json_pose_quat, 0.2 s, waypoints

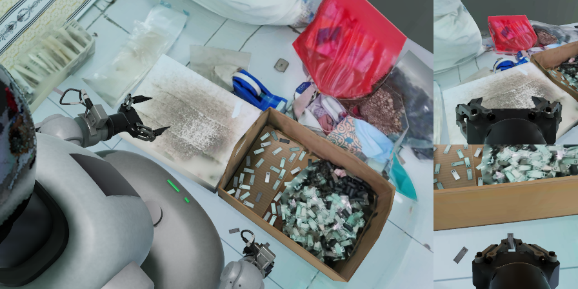R 287 -252 14, 43 4 -90, 10 -99 0, 11. L 291 211 233, 79 -12 -61, -16 -99 -1, 97. Camera 140 -198 1355, 18 20 -96, 75 -66 0
{"right": {"position": [0.287, -0.252, 0.014], "rotation": [0.009, -0.974, -0.051, -0.219], "gripper": 0.011}, "left": {"position": [0.291, 0.211, 0.233], "rotation": [0.034, 0.893, -0.074, 0.442], "gripper": 0.097}}

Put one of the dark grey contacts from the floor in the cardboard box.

{"right": {"position": [0.286, -0.252, 0.015], "rotation": [0.009, -0.975, -0.051, -0.218], "gripper": 0.001}}
